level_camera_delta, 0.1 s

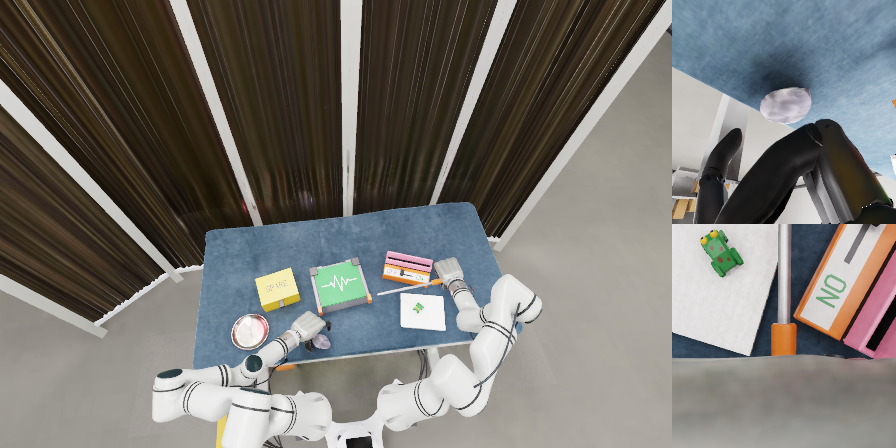R 362 1227 549, -19 98 -5, -21 0 98, 17, tips -16 98 106, -35 114 132, -30 86 77, -42 85 60, -61 80 54. L -89 1244 340, 40 86 -32, 62 0 78, 80, tips 15 79 130, 33 146 144, 31 83 84, 45 84 68, 61 80 58. Camera 1296, -2 83 55, 100 3 0

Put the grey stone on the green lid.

R492499501500498501483t500500501i500500500m500500500 L500500500500500500505t500500500i500500500l500500500
